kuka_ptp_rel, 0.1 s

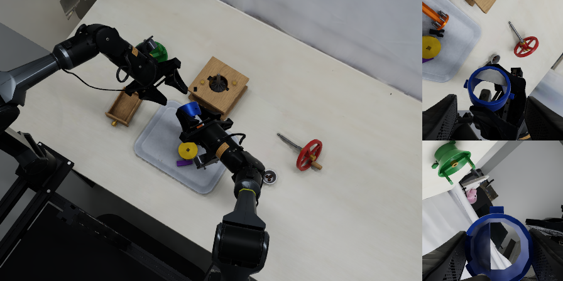R joints 22 96 -42 -65 -57 -108, 300 2 222, 30 93 -20, -73 36 58, 54. L joints -21 91 -76 -42 62 -43, 305 53 268, 12 -67 -73, 55 -57 61, 62. Camera -31 -272 1307, 26 17 -95, 54 -84 0

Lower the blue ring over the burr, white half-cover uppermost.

R: GRIP(41.3)
L: PTP_REL {A1 -0.51, A2 0.56, A3 0.43, A4 -0.50, A5 -1.01, A6 0.41}
L: GRIP(63.5)
